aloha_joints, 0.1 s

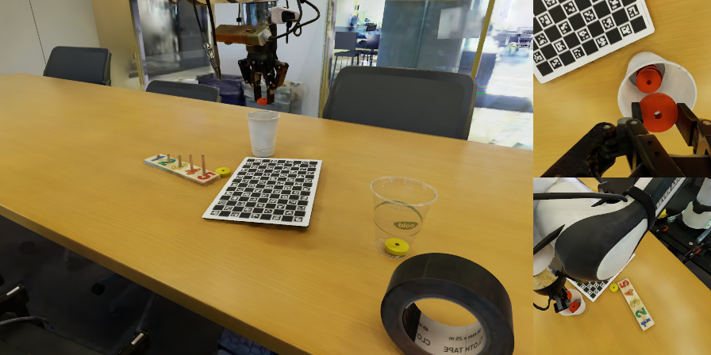R joints 0 48 -3 -61 0 115 13, 794 -28 156, 9 -2 -100, 26 97 0, 37. Camera -9 -370 352, 83 35 -43, 39 -92 1
[-0.003, 0.830, -0.044, -1.062, 0.005, 2.001, 0.220, 0.42]

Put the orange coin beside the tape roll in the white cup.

[-0.009, 0.895, -0.034, -0.983, 0.018, 1.988, 0.215, 0.00]
